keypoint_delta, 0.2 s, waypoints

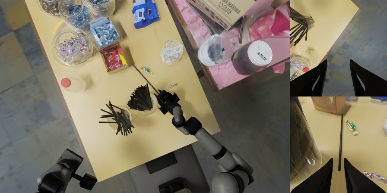R 63 1264 62, -59 55 59, 71 1 70, 23. L -260 957 -195, -4 100 4, -54 1 -84, 47. Camera 1282, 0 100 4, 100 0 0

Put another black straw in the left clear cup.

R500504500499502498506501504 L500500500498500497502500504
